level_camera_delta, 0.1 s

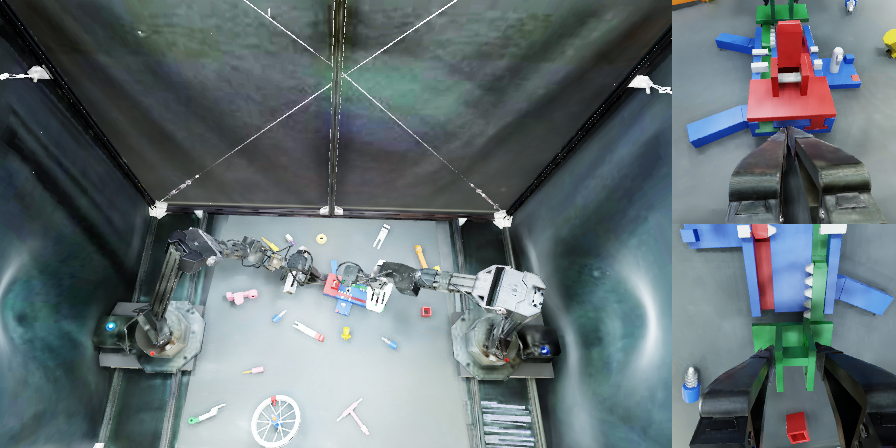R 162 1217 330, 0 100 0, 30 0 95, 27. L -10 1254 388, 89 38 -27, -29 1 -96, 0. Camera 1269, 2 90 43, 100 -3 0

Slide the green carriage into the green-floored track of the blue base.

R479500506500500500473 L500500500500500500500
